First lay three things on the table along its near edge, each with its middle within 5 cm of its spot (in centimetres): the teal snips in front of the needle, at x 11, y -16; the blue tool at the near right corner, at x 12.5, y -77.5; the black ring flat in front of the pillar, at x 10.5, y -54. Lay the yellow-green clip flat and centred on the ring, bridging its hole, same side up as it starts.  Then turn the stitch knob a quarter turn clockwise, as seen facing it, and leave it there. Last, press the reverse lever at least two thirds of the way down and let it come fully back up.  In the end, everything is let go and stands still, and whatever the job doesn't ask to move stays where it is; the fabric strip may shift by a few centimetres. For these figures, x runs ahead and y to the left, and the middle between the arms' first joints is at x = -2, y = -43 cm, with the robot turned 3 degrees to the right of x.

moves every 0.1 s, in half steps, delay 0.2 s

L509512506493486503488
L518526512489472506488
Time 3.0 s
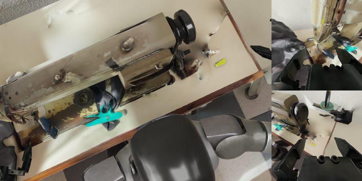C578 R577675322437559551563499578082e596666261 L421700258511528595599492491082e461695206

L527532517484466507487
L528530524482464507493
L530532526481462505490
L534534527481462503493
L534538525481464503489
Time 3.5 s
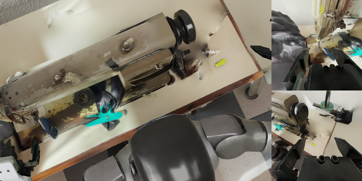C578 R577675322437559551563499578082e596666261 L426706261489536593599494514063e472699204

L533538520484470501492e548510505
L527534517486476501500e538506503
L524528515490482500500
L520522512492486501500
L519518510494488501500
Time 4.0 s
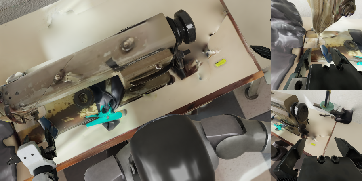C578 R577675322437559551563499578082e596666261 L432713266467546583592497539051e483703205

L517516507494490501500
L515514507494492501500
L513514506496492501500
L515514507496492499500
L513510506496494499500e509494494
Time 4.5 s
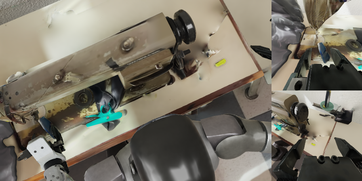C578 R577675322437559551563499578082e596666261 L435717267460549578589499546051e487704207

L509504504e502492490
L507502503
L507500505
L507498505
L507498505
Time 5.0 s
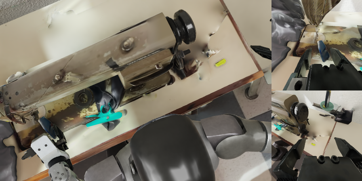C578 R577675322437559551563499578082e596666261 L436719267456551574586501551051e489703207

L504500503
hold
hold
hold
hold
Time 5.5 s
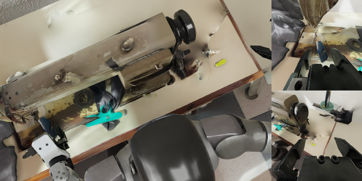C578 R577675322437559551563499578082e596666261 L437719268457551575587500550051e489704207

L499504506500486500500
L497506514500472500500
L497508514500476502500
L498512510498486502500
L497514506
L497518506
L497518506
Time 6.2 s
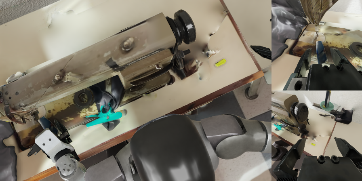C578 R577675322437559551563499578082e596666261 L437720270448551569579500561051e492706211

L497518506e496494489
L499510504502500502460e496494491
L501504504502502500460
L503498505502500498465
L503498505502502498475
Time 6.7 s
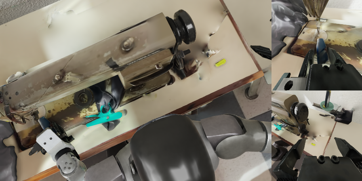C578 R577675322437559551563499578082e596666261 L436724270446551567578502562031e492705210

L501498504502500500475
L502498502502500500475
L502472498
L505446495
L503454494
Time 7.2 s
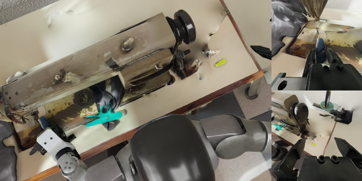C578 R577675322437559551563499578082e596666261 L436724270446551568578500562027e491705210

L510478502
L504492503
L500492502
L498492500
L498492500
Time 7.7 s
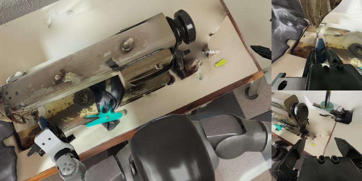C578 R577675322437559551563499578082e596666261 L437719270447551567578500562027e486703205

L498492502
L500492502
L502492502
L502494502
L502494502
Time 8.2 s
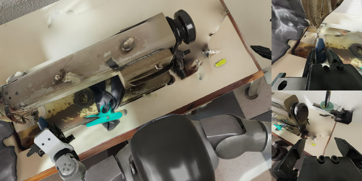C578 R577675322437559551563499578082e596666261 L436718269446551567578500562027e486702205

L502494502
L502494502
L502494502
L502494502
L502494502
L502494502
L502494502
L502494502
L502494502
L502494502
L501494504
L501494504
L501494504
L502494502
L502494502
L511494504502518502490
L520494504502534502490
L522496502504542503490
L519506497502542500490
L512522488498538498490e480460468
L506540479493534493490e475464473
L504548476489530492490
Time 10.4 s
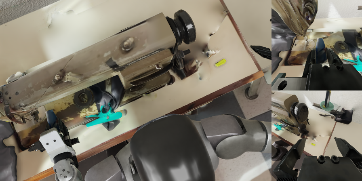C578 R577675322437559551563499578082e596666261 L443712273465544583592502538027e484697199

L506548477489528492490
L510548478487528492490
L516550481485530491490
L527550487483530493490
L534550492483530493490
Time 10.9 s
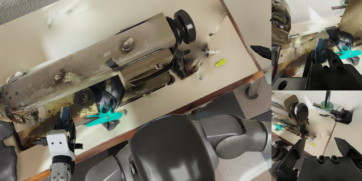C578 R577675322437559551563499578082e596666261 L452711275496542591600504503027e479691195

L541550499483526493490
L544548506485524495490
L528548501483516495490
L528550501483514495490
L536550505483516495490
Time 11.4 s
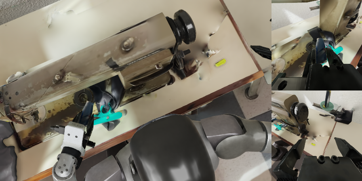C578 R577675322437559551563499578082e596666261 L469712279527542586595505468027e472691197

L531550506483516495490
L536554505483516495490e465508524
L542556506480518496490e464512530
L536556505480516496490
L538556505480516498490
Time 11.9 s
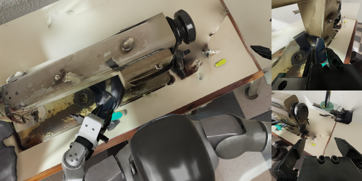C578 R577675322437559551563499578082e596666261 L483711282546541579585505448027e466693202

L544560502480520500490
L540560503480518500490
L544564502477518502490
L551566501475520503490
L551564501477520506490
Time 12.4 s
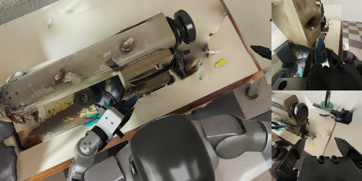C578 R577675322437559551563499578082e596666261 L498712285562540567571506430027e461698211

L555566500474520507490
L555568500474518509490
L547568501476516510490
L536570501475512512490
L526568503475510512490
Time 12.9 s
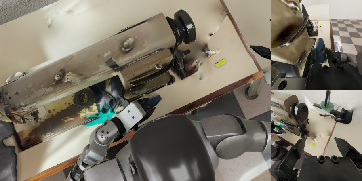C578 R577675322437559551563499578082e596666261 L514712285574541553555506417027e460705224

L521566506477506512490
L509564506479502512490
L505566507479500512490
L501566508481500513490
L502566511481500513490
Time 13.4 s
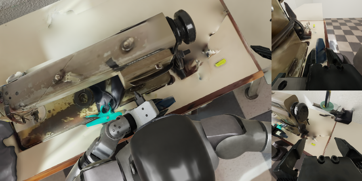C578 R577675322437559551563499578082e596666261 L522714284579543544546504412027e462708231

L498562510481498513490
L494564511484496511490
L490570510484494511490
L490572512484494511490
L490566510484494511515
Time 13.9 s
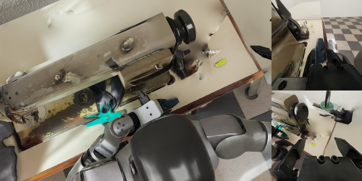C578 R577675322437559551563499578082e596666261 L525716285580544541544504410027e463709233

L488560508484496511515
L486556508484496511512
L486558508483494513500
L484556507483494513500
L484556507483494513500
